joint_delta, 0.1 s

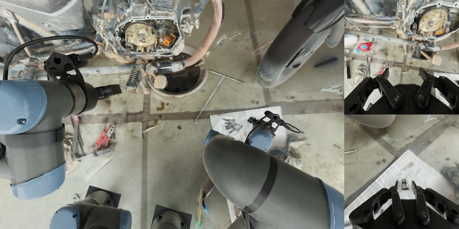R joints -108 -138 -117 18 83 9, 568 -520 24, 49 -29 -83, -50 -87 1, 41. L joints -84 -65 -118 -60 98 -18, 431 115 455, 43 18 -88, 42 -91 2, 88. Camera 279 -199 918, 26 16 -95, 23 -97 -10

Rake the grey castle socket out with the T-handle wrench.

R496555489462507490501 L422457431638522484500
